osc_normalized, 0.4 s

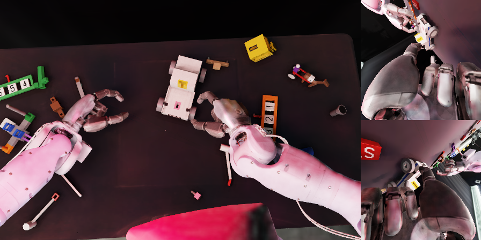R 439 -54 61, 25 59 -77, -91 42 3, 51, tips -57 -59 201, -53 -120 202, -28 -75 101, -8 -76 93, 11 -84 84. L 468 161 94, 3 -88 -48, 89 24 -38, 43, tips -51 69 197, -50 124 197, -28 79 96, -7 80 91, 12 87 82. Camera 240 24 946, 20 -2 -98, -11 -99 0

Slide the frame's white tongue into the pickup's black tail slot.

[0.000, 0.000, 0.000, 0.000, 0.000, 0.000, -0.12, 0.000, 0.000, 0.000, 0.000, 0.000, 0.000, 0.000, 0.000, 0.000, 0.000, 0.000, 0.000, 0.000, 0.000, 0.000, -0.019, 0.116, 0.025, -0.278, 0.288, 0.217, 0.13, 0.000, 0.000, 0.000, 0.000, 0.000, 0.000, 0.000, 0.000, 0.000, 0.000, 0.000, 0.000, 0.000, 0.000, 0.000]
